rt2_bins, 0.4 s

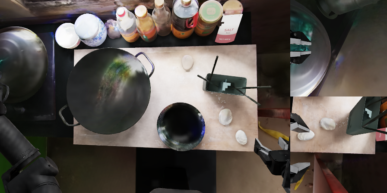R 162 -310 143, 46 4 -88, 9 -100 0, 68. L 448 755 181, 66 52 -54, 61 -79 0, 15. Camera 280 12 871, 5 14 -99, 1 -99 -14

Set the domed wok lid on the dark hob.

0 128 128 128 128 128 128 92 128 128 121 128 128 128 255
